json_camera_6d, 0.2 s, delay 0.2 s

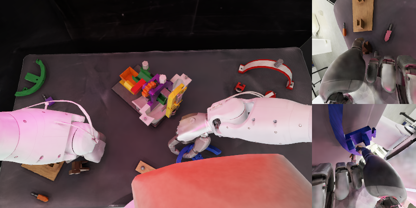R 83 169 733, -19 79 58, 86 42 -29, 13, tips -43 -83 195, -42 -103 195, -25 -78 96, -5 -81 91, 14 -87 81. L -257 175 740, -65 25 72, 75 3 66, 58, tips -53 62 199, -52 130 199, -27 76 99, -5 79 94, 13 84 84. Camera 803, 0 -37 -93
{"right": {"position": [0.083, 0.169, 0.733], "rotation": [0.471, -0.443, 0.763, 0.861, 0.419, -0.288], "gripper": 0.013, "thumb": [-0.043, -0.083, 0.195], "index": [-0.042, -0.103, 0.195], "middle": [-0.025, -0.078, 0.096], "ring": [-0.005, -0.081, 0.091], "little": [0.014, -0.087, 0.081]}, "left": {"position": [-0.257, 0.175, 0.740], "rotation": [-0.150, -0.967, 0.208, 0.747, 0.026, 0.664], "gripper": 0.058, "thumb": [-0.053, 0.062, 0.199], "index": [-0.052, 0.130, 0.199], "middle": [-0.027, 0.076, 0.099], "ring": [-0.005, 0.079, 0.094], "little": [0.013, 0.084, 0.084]}}

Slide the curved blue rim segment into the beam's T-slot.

{"right": {"position": [0.078, 0.159, 0.721], "rotation": [0.639, 0.099, 0.763, 0.608, 0.544, -0.579], "gripper": 0.000, "thumb": [-0.043, -0.083, 0.195], "index": [-0.042, -0.103, 0.195], "middle": [-0.025, -0.078, 0.096], "ring": [-0.005, -0.081, 0.091], "little": [0.014, -0.087, 0.081]}, "left": {"position": [-0.257, 0.175, 0.740], "rotation": [-0.152, -0.966, 0.207, 0.747, 0.025, 0.664], "gripper": 0.061, "thumb": [-0.053, 0.062, 0.199], "index": [-0.052, 0.130, 0.199], "middle": [-0.026, 0.076, 0.099], "ring": [-0.005, 0.079, 0.094], "little": [0.013, 0.084, 0.084]}}
